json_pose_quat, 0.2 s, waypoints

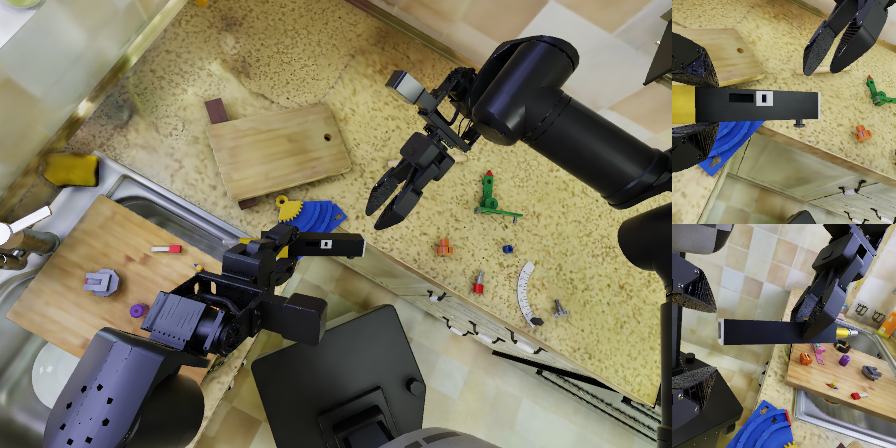R 427 -108 221, -45 76 -48, 58 -16 -80, 55. L 434 38 209, 26 -59 -77, -79 33 -52, 32. Camera 363 79 799, 13 -20 -97, -36 -92 14
{"right": {"position": [0.427, -0.108, 0.221], "rotation": [0.511, -0.760, -0.401, 0.026], "gripper": 0.055}, "left": {"position": [0.434, 0.038, 0.209], "rotation": [0.036, 0.468, -0.816, 0.338], "gripper": 0.032}}

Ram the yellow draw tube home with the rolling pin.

{"right": {"position": [0.426, -0.104, 0.222], "rotation": [0.514, -0.759, -0.399, 0.028], "gripper": 0.056}, "left": {"position": [0.435, 0.035, 0.211], "rotation": [0.032, 0.465, -0.816, 0.341], "gripper": 0.000}}
